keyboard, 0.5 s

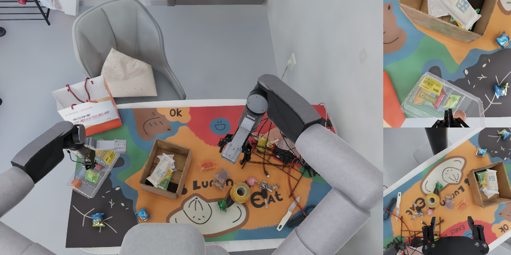R 141 934 330, -18 94 -29, -85 0 53, 70. L -357 1109 358, 0 100 0, 6 0 -100, 0. Camera 1237, 1 91 42, 100 -1 0

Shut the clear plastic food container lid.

L> a19 f7 w9
